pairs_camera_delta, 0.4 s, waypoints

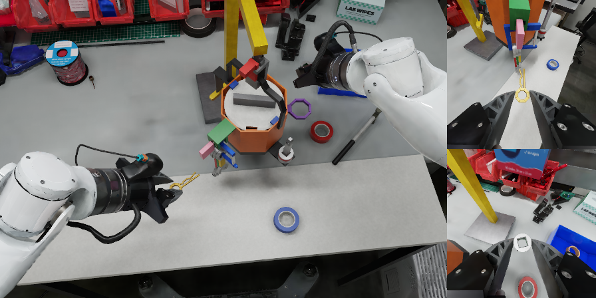R 188 -187 893, -29 -22 93, 89 -41 19, 26. L -99 79 779, 51 3 86, 62 68 -40, 24. Camera 899, 0 -44 -90

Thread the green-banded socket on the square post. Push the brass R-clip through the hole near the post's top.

R: position x=+4 y=+27 z=-73 rotation rx=+2.1 ry=+0.5 rz=-0.4 grip=-26 | L: position x=+10 y=-9 z=-39 rotation rx=+3.1 ry=+2.4 rz=+4.9 grip=-24
